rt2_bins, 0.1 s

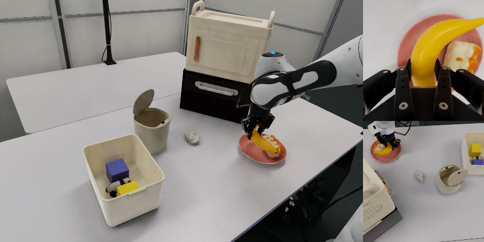R 477 -98 81, -2 -8 -100, -29 -95 8, 40. Camera -14 634 674, 67 -49 -56, -54 -84 9

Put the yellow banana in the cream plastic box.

0 128 128 128 128 128 128 254
